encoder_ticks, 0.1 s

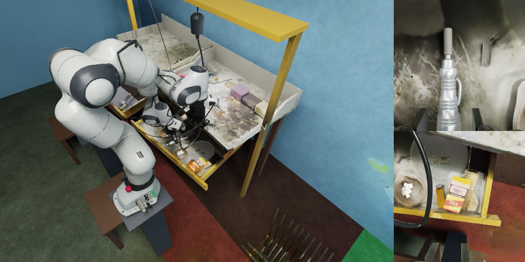R joints 0 -23 7 -160 5 136 -12, 360 -259 182, 0 0 -100, 26 -97 0, 23. L joints -49 55 6 -132 -3 195 -29, 375 6 -175, 18 -5 -98, -24 -97 0, 45. Camera -116 -854 1001, 42 53 -74, 78 -62 0
2043,1781,2131,232,2100,3590,1911,23,1496,2670,2114,548,2015,4268,1718,45

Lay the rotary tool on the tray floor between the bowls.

2043,1781,2131,232,2100,3590,1911,23,1481,2506,2131,430,2020,4216,1729,46
